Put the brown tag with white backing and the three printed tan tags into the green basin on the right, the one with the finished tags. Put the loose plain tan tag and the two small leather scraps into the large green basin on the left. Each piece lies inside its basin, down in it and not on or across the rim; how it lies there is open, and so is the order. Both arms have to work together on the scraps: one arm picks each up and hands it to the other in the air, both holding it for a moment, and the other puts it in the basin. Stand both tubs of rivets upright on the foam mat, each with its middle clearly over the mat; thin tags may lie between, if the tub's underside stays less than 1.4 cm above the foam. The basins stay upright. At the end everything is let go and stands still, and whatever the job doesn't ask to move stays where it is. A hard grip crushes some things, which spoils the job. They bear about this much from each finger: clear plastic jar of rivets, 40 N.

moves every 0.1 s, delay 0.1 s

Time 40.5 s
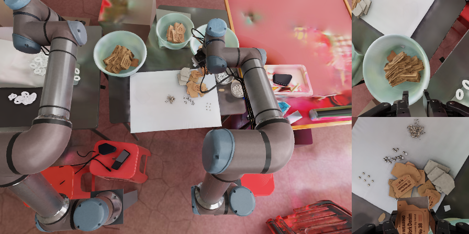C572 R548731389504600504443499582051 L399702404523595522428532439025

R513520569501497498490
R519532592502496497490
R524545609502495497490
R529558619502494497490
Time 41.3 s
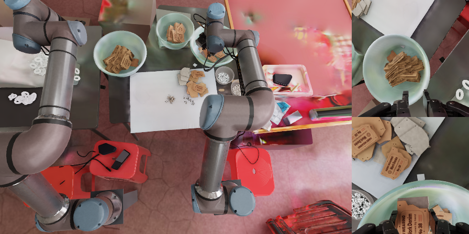C572 R557750431508599507437499578051 L399702404523595522428532439025

R529575578502495497490
R525569564501496497490
R520555547501497498490
R513537529
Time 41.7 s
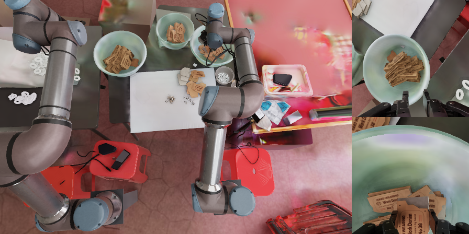C572 R563767449510599508434500575051 L399702404523595522428532439025

R508522516
R504511508
R502506504
R501503502
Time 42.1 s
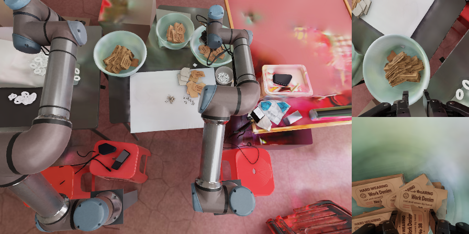C572 R565772453510599509434500575051 L399702404523595522428532439025

hold
hold
hold
hold
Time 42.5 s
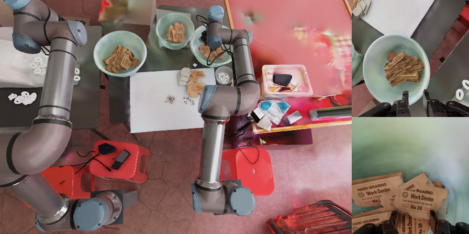C572 R565773454510599509434500575051 L399702404523595522428532439025

hold
R500499499500500500514
R500499499500500500509
R500498499500500500509
R500498500500500500509
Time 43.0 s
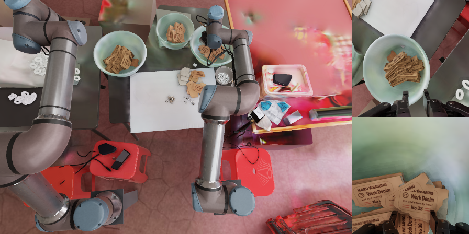C572 R565773453510599509434500575052 L399702404523595522428532439025

R499484499500500500508
R499471498
R496457485500505501500
R494446473500509502500
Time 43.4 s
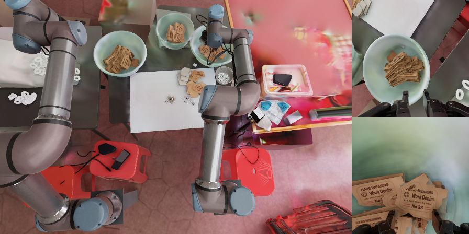C572 R565769453510599509434500575060 L399702404523595522428532439025

R490445456500515503500
R487448443500520504500
R485450435500523504500
R484451431500524505500
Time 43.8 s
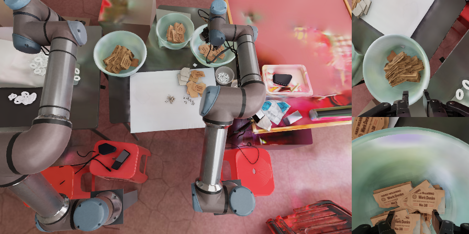C572 R563755442509599507444499583060 L399702404523595522428532439025

R483453429500525505500
R483453428499525505500
R484456431499525505500
R485458433499524504500
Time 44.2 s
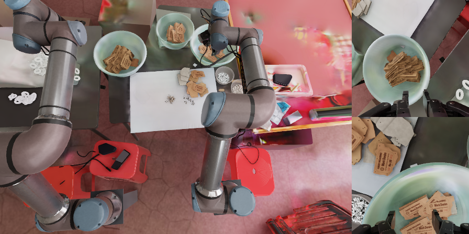C572 R560743425506600506463497593060 L399702404523595522428532439025

R487466446500519503500
R490474457500515503500
R493484473500510502500
R496491484500506501500
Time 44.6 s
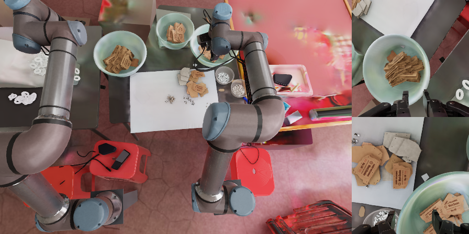C572 R557735413504600504478497597060 L399702404523595522428532439025

R497495492500503501500
R498498496
R498499498
R499500499
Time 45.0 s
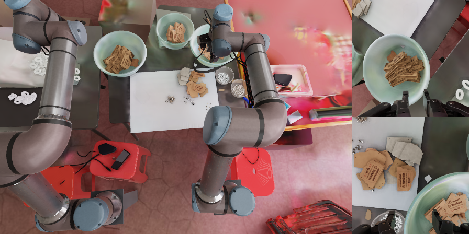C572 R556734411504600504480496598060 L399702404523595522428532439025

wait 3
R499506497500502500500
R497519488500507501500
R493537474500514502500
R489556457500522504500
R485571439500528505500
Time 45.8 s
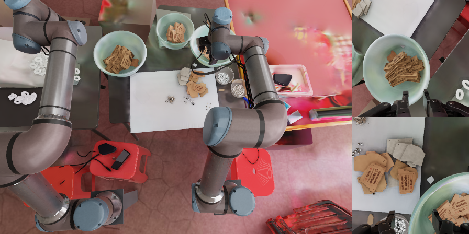C572 R555740406503600504488497599060 L399702404523595522428532439025

R483579424500532506500
R482579417500533506500
R483570419500531506500
R487554433500524504500
